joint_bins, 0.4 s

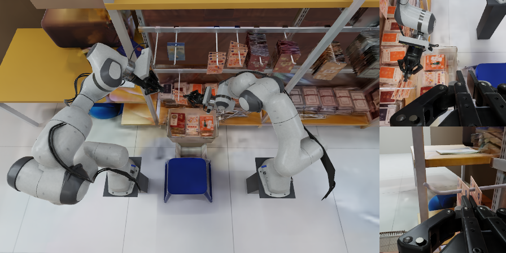R joints 32 59 2 -101 135 108 12, 517 89 457, 26 97 -4, 97 -26 -2, 3. L joints -6 -43 -12 -148 -50 110 -90, 310 184 857, 0 -64 -77, -100 1 0, 11. Camera -244 23 1705, 39 2 -92, 1 -100 -2

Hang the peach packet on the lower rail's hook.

128 128 127 128 128 127 128 0 128 128 128 128 128 128 128 35
